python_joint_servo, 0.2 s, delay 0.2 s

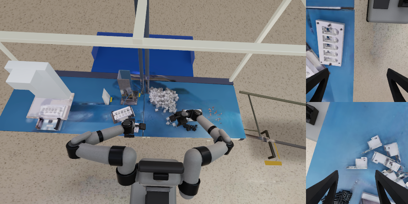R joints -43 49 -58 -89 -6 -1 -65, 429 -143 67, -15 34 -93, 92 39 -1, 57. L joints -53 74 -74 -140 -7 59 -58, 303 203 163, -1 3 -100, -100 -6 0, 89. Camera -99 39 1352, 48 1 -88, 6 -100 2
right.servo_j([-0.746, 0.851, -1.021, -1.556, -0.106, -0.024, -1.143])
right.gripper.move(0.057)
left.servo_j([-0.929, 1.289, -1.292, -2.449, -0.127, 1.032, -1.009])
left.gripper.move(0.089)

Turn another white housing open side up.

right.servo_j([-0.719, 0.824, -1.019, -1.517, -0.135, -0.037, -1.122])
